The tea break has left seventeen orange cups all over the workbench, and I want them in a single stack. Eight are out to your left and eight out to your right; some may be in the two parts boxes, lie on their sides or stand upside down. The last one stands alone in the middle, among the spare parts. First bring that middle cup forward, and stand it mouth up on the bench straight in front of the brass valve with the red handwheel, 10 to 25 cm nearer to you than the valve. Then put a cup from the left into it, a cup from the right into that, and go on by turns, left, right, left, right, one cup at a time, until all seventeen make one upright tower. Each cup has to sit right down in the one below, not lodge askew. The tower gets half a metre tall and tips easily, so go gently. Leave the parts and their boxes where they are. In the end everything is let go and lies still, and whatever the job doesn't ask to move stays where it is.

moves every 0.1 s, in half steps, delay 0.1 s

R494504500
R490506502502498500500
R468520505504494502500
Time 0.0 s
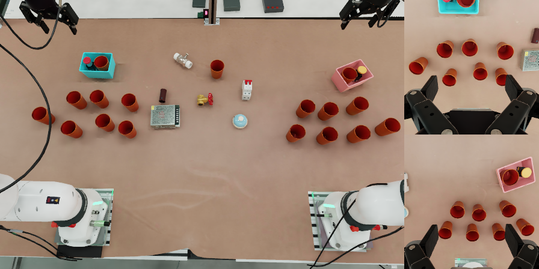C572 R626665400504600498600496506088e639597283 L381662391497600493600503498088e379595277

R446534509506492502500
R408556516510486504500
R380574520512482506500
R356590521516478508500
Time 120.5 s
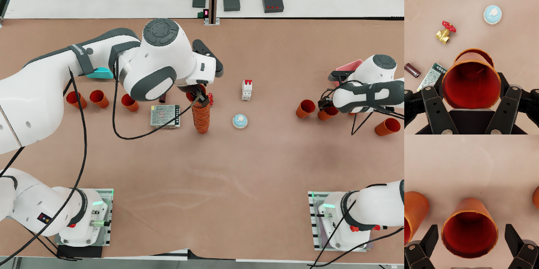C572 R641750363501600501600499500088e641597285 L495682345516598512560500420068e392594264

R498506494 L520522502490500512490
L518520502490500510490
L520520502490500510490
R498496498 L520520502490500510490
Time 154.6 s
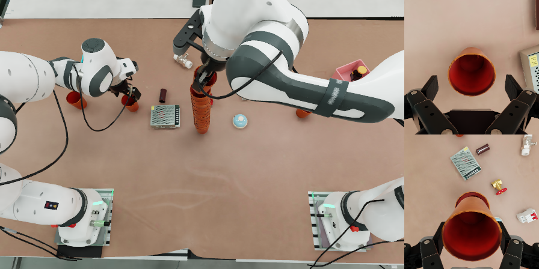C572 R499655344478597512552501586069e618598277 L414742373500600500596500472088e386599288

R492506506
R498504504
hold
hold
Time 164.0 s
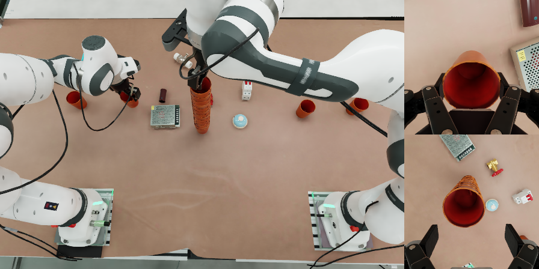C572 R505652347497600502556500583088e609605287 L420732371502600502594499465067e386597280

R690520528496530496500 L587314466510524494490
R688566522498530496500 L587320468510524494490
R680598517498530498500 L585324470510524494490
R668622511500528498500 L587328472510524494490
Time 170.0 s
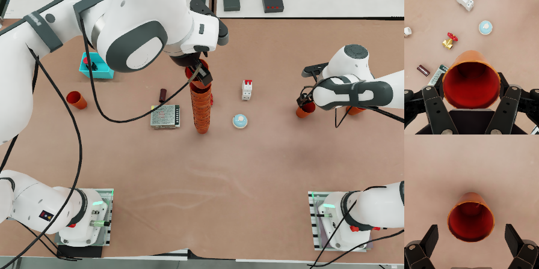C572 R616743366500600499597500522088e636596282 L497648345521597515560499420067e390593259

R498518508 L500510500
R498524508 L498514500
R498524510 L498514500
R498528510 L498516498
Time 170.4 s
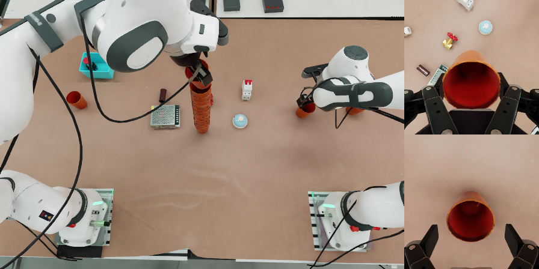C572 R616744365500600499597500522088e636596283 L497649345521597515560499420067e390593259

R496532512 L496518498
R496532514 L496518496
R496538514 L494520496
R496540514 L494522496
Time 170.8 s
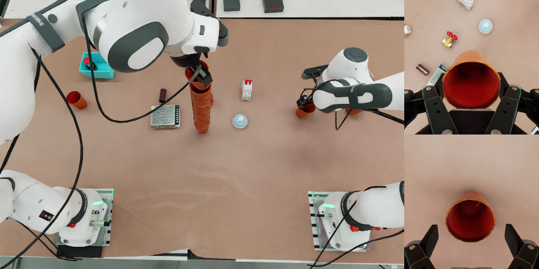C572 R616745365500600500597500522088e636597283 L497650345520597514560499420067e390593260

R496540514 L496520496
R496540514 L496520496
R496542516 L496520496
R496538516 L496516496
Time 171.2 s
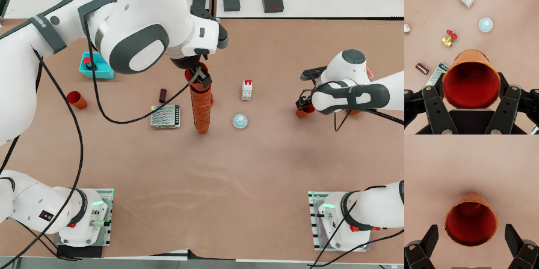C572 R616747365500600500597500523088e636597285 L497652345520597514560499420067e390593260

R498534514 L498518496500500500490
R498528514 L498522496498500506490
R498524514 L500522498496500506490
R498524514 L502524500494500510490
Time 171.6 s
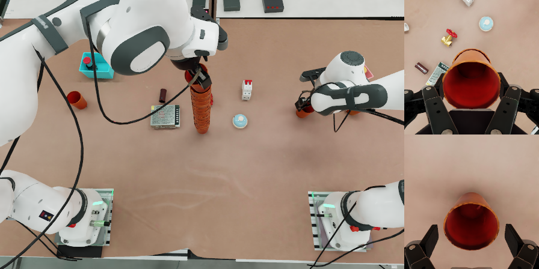C572 R616748364500600500597500523088e636598286 L496654344518597513560499420067e390593261

R498522512 L506522502492500512490
R500522510 L508516504492500512490
R500518506498502500500 L512516506492498512490
R502510504 L514518506492496512490
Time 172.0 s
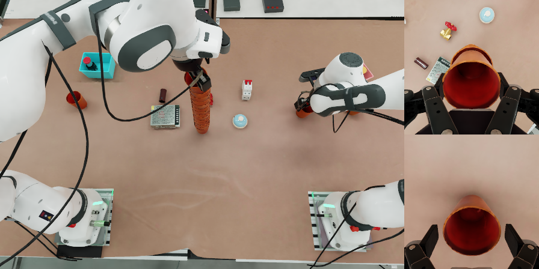C572 R615750365500600500597500522088e636598288 L496656344513599509558500419067e392594265

R502506506 L514516504492496510490
R500504508 L514516502492496512490
R500502508 L514516502492496512490
R500502508 L514514502492494512490
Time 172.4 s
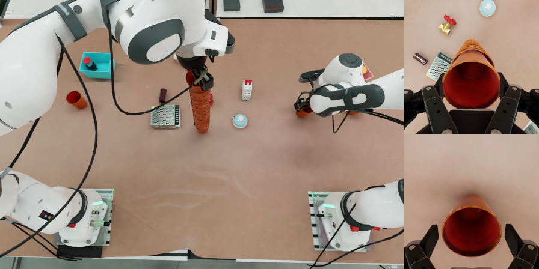C572 R616751365500600500598500522088e636599288 L496659345507600504558499419067e395596270

R500502508 L516514500494494510490
R500502508 L516514500496496508490
R500502508 L516514498496496506490
R500502504 L516514496496496506490
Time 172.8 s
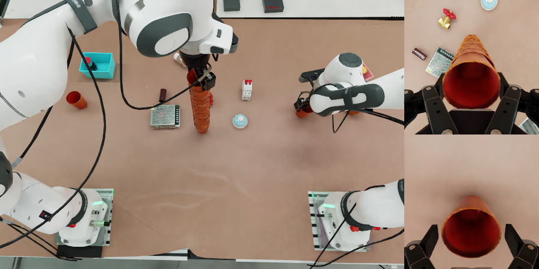C572 R616751365500600500598500522088e636599289 L497661346503600501559499419067e398597275

L514516494498496506490
L512518494
L512518494
L510518492
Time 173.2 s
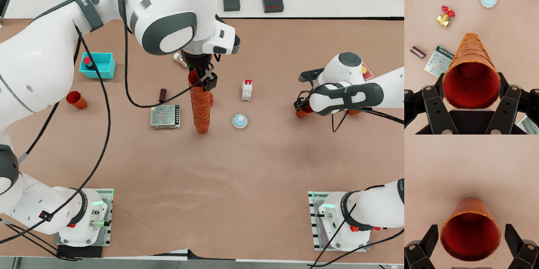C572 R616751366500600500598500521088e636599289 L497663347501600499559498419067e399598277

L510522492
L510526492
L510532492
L510536492
R500500500 L500500500500500500490
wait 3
R500500500500500500460 L500500500500500500521
R500500500500500500460 L500500500500500500521
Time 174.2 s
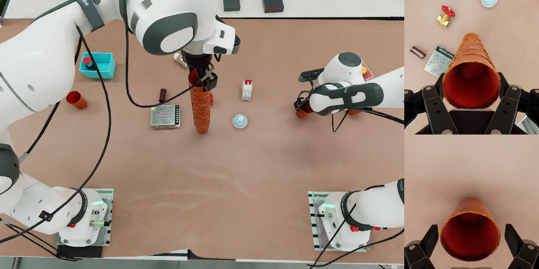C572 R616751366500600500598500522079e636599290 L497663347501600499559498419071e399598278

R500500500500500500460 L502500498500500500521
R500500500500500500460 L502500498500500500514
R500500500500500500460 L502502496
R500500500500500500460 L502502494
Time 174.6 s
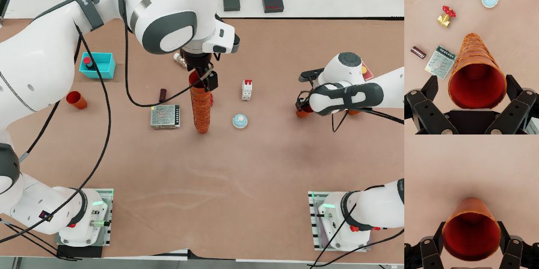C572 R616751366500600500598500522069e636599289 L497663347501600499559498419088e399598278

R500500500500500500460 L502502494
L502502496
hold
hold
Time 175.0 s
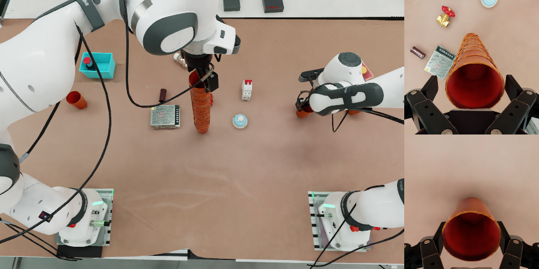C572 R616751366500600500598500522069e636599289 L497663347501600499559498419088e399598278

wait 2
R500494500 L500496500
R500488500 L500490500
R498460500 L500466500
R494434498 L500440500
R472392491502494502490 L482408506500496500500
R448358485506486504490 L464386509500490498500
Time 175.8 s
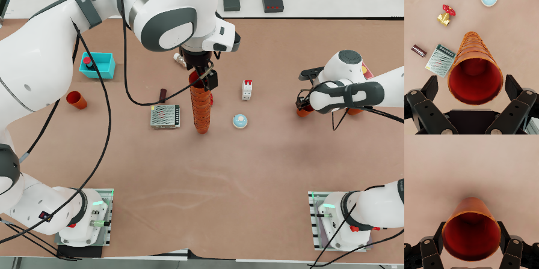C572 R615747367501600499598499522069e636598285 L496657346501600498559498419088e399598277

R416332474508480506490 L416402522500480498500
R393322464508474508490 L373424530502472498500
R379322458508472510490 L339470529500464498500
R377330458508470510490 L322506521498462496500
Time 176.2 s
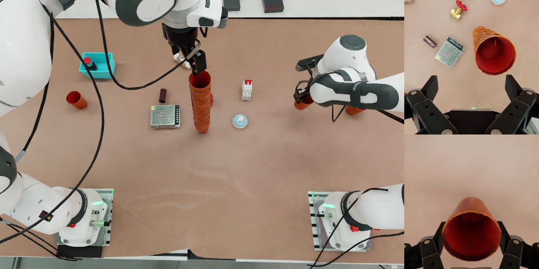C572 R602724366500600503595499532069e636594271 L482644353500600500568500426088e396596274

R377338460508470510490 L320550511498462498500
R377344462508470510490 L324582507500464496500
R377346466506470512490 L336606505502464496500
R375346466506468512490 L344620503502464494500
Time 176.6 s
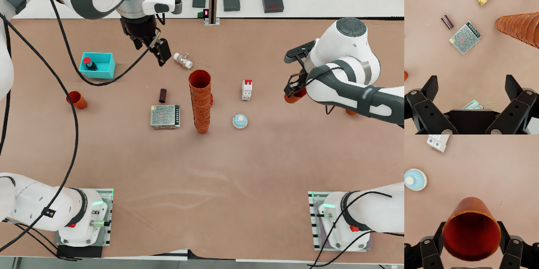C572 R583701361497600507589500545069e638593258 L456651358498600498581500441088e388594264

R375346468506468512490 L348624501502464494500
R375346468506468510490 L352624503504464494500
R373346468504468510490 L352622503504462494500
R371346466504468510490 L354618505504462494500
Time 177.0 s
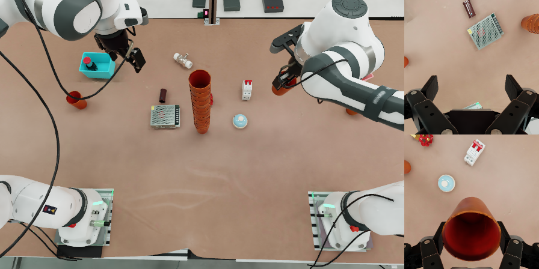C572 R565679358493599511582500557069e638593253 L433669362498600498590501457088e383593256

R369348467504468512490 L356616505504462494500
R367350469502468512490 L356614507506460494500
R362356473500466510490 L356614507506460496500
R356360477500466510490 L356612509506460498500
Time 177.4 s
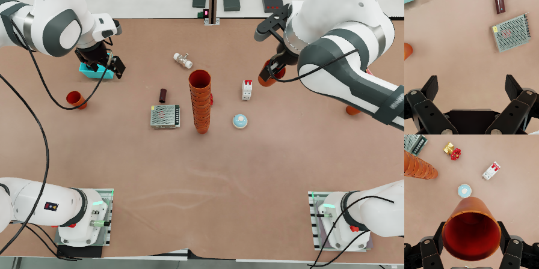C572 R548655352488598515573499568069e636593254 L412686366500600497597499474088e381593254

R346374481500466510490 L356612509506460500500
R340386483500466508490 L354612515506460500500
R340414485500468506490 L354614519504460502500
R338436487500470504490 L352618523504460504500
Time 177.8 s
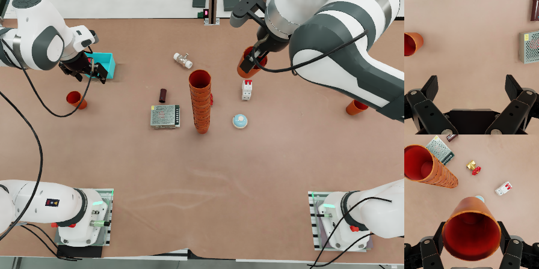C572 R528637347482597516562499578069e630594262 L390702368502600499600498492088e379593257

R348466489500476504490 L353618525502460504500
R356486489498480504490 L359616525502460506500
R378508490496488504490 L372608524502464506500
R398518490496492504490 L382602522502466506500
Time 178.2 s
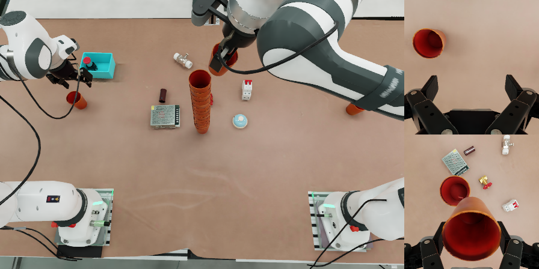C572 R506634345479597515554498584069e621597274 L367720372502600500599498512088e377594269

R426528493496496502490 L400592518502472504500
R446532495 L412582516502476504500
R464528495 L430570517502484504500
R474524498 L442562517502490504500
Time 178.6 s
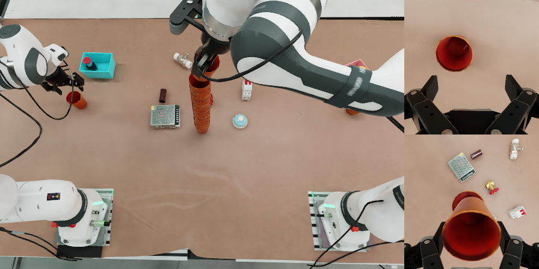C572 R500639344480597513553499585069e616599279 L356732373501600499598499522088e374596279

R480514498 L458554515502494502500
R484510498 L466550513
R486508496 L476540510
R486506496 L482534508
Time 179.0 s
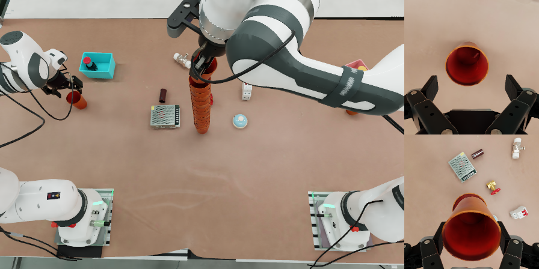C572 R499641344480597513553499585069e615600279 L352739375500600499597500524088e373598286

R486506496 L488522506
R488504496 L488514506
R488504496 L490506504
R490504496 L490502504
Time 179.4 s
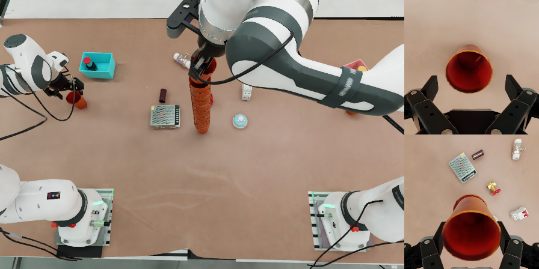C572 R498641344479597513553500585069e615600279 L351742375500600499597500524088e372599288

R496502498 L490502504
L490502504
R504498502 L492502502
R504498502 L496502500
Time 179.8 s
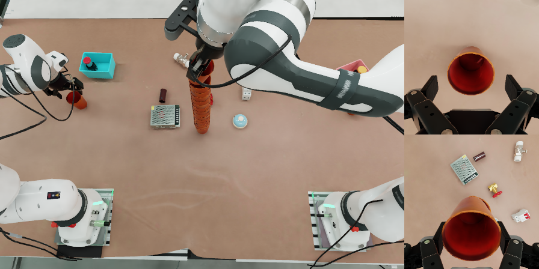C572 R498641344478597513553500585069e616600279 L349742376500600500597500524088e372599289

hold
L506502498
R500498496 L508502498
R502498496 L506500498
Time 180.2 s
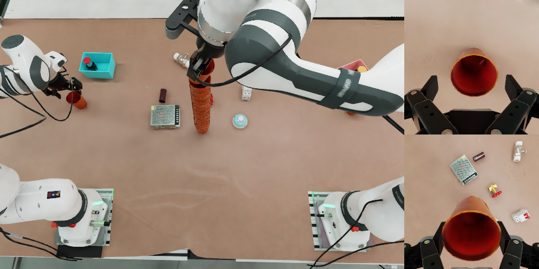C572 R498641344478597513553500585069e616600280 L349742376500600500597500524088e372599289

L504500498
hold
hold
hold
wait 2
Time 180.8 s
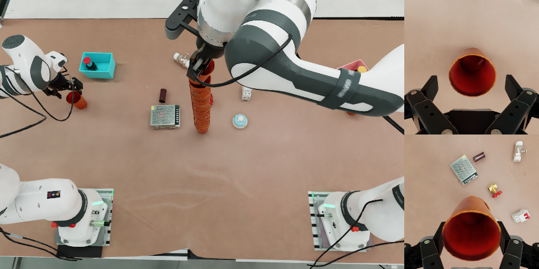C572 R498641344478597514553500585069e616600279 L350743376500600500597500524088e372599289

hold
hold
hold
hold
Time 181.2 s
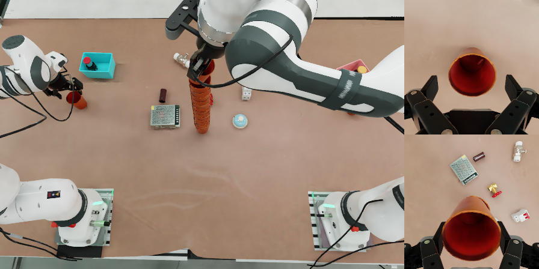C572 R498641344478597514553500585069e616599279 L350743376500600500597500524088e372599289

hold
R498502502 L500504502
R498504502 L500508504502500500500
R496504502 L500512506
R496508502 L500518504
R496508502 L500522504
R496508502 L500522504
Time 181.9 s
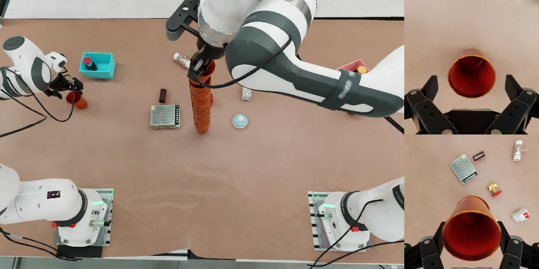C572 R498642344479597514553500585069e616599279 L350744376500600502597500525088e372599289

R498508502 L498524504
R498508500 L498524504
R498508500 L498520504
R500508498 L500522504
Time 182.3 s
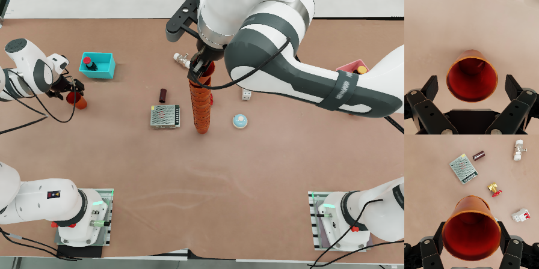C572 R498643344479597514553500585069e616599279 L350746376500600501597500525088e372600291

R500510498 L500522504
R500508498 L500520504
R502508498 L498522504
R502510498 L498522504
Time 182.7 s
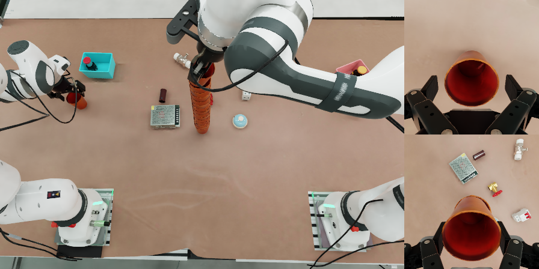C572 R498645344479597513553500585069e616599279 L350748376500600501597500525088e371601293

R502508498 L498520504
R502508498 L498516502
R502510498 L500510502
R500512498498498498490 L500508502
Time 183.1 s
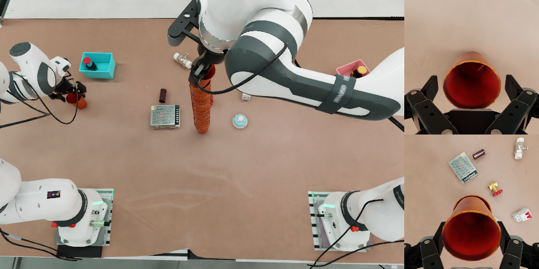C572 R499647344479597514553500585069e617599278 L350750376500600501597500525088e371602294

R496514500494498494490 L500506500
R494512502494498492490 L500504500
R492516504490498488490 L500504500
R486518506488498486490 L500504498
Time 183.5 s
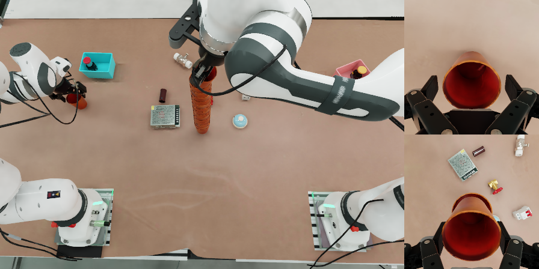C572 R500648343481597512553500585069e617599279 L350750376500600501597500525088e371602294

R478516510490498486490 L500504498498502500500
R472518513490498486490 L500504498
R470520515490498484490
R472518515492500486490
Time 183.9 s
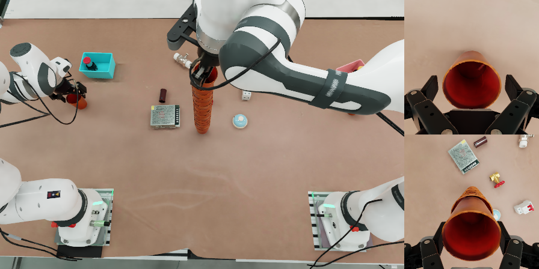C572 R500650342487599507552501586069e613602282 L350751375500600501597500524088e371602294

R472518517492502484490
R474520517492502484490
R476518516492502484490
R474518515492502488490
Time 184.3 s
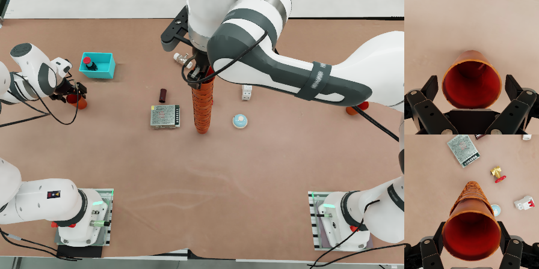C572 R499652343494600503551500586069e607606287 L350751375500600501597500524088e371602294

R474520517494504490490
R476520518496504490490
R480522516496504490490
R482524512498504490490
